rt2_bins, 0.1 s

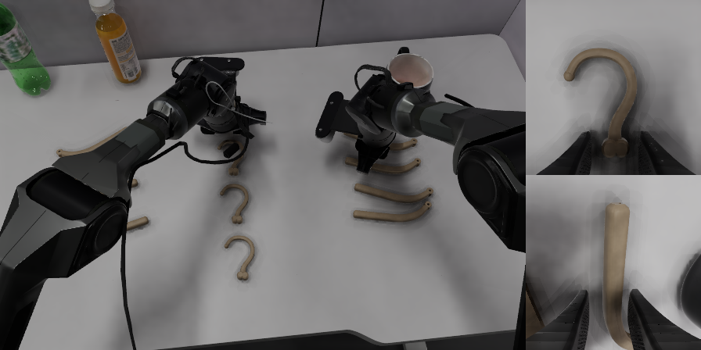R 445 -254 19, 29 -26 -92, 82 -43 38, 26. L 503 9 15, 36 -9 -93, -15 -99 4, 32. Camera 6 -18 714, 49 -4 -87, -7 -100 0

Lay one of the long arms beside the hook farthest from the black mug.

0 128 128 128 128 128 128 198 128 128 130 128 128 128 172
